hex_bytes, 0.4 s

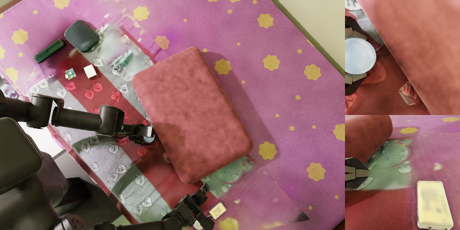R 160 1310 -76, 52 71 48, -55 71 -44, 0. L -121 1353 170, 50 87 -7, -13 0 -99, 58. Camera 1368, 0 98 20, 100 0 0

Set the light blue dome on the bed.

800800800800800800FFF8097F47DA7F88027FF906
